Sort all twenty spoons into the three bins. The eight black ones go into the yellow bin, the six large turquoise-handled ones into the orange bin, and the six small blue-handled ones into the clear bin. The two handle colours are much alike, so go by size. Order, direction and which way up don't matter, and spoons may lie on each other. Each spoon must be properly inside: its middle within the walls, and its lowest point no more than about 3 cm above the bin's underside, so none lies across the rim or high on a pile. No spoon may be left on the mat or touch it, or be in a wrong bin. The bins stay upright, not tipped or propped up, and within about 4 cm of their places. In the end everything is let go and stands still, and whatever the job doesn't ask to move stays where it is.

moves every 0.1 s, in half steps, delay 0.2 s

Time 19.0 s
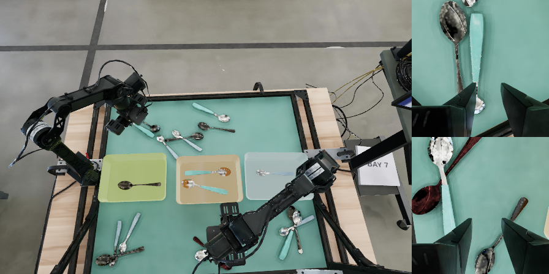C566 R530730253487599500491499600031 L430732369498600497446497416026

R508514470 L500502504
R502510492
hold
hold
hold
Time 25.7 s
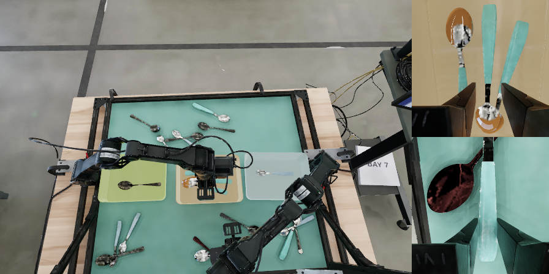C566 R534739245502600502488498599018 L509733309513599501502501400027

R472444609500506500490 L407504585502522508500
R469476628500508500490 L401502588504524506500
R468496636500508500490 L399502590504524506500
R468498636500506500490 L399502592504522506500
R471504629500506500490 L399504592502522508500
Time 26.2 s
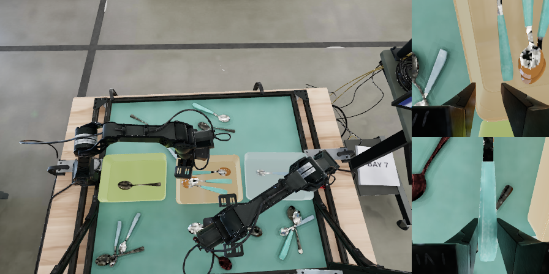C566 R527727272502600502493498600018 L488730329508600500485502401027

R471512621500506500490 L399504592502524508500
R479540585 L397502592502524508506
R487564553 L396500594502524506506
R495570520 L399502592500524506500
R498558504 L399502592500524508500
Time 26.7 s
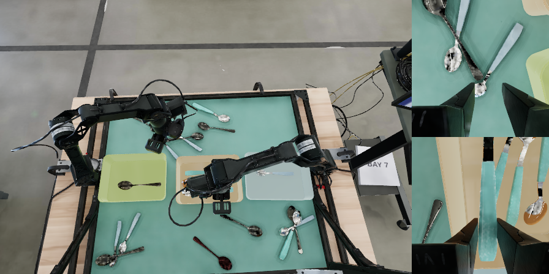C566 R522732296503600501497499600018 L465730350503600499467500406030

R500536500500502500516 L411512581500520506500
R500518498498502500516 L424520570500518506500
R498504498500500500514 L452524541500512504500
L475520521500506502500
L492512506
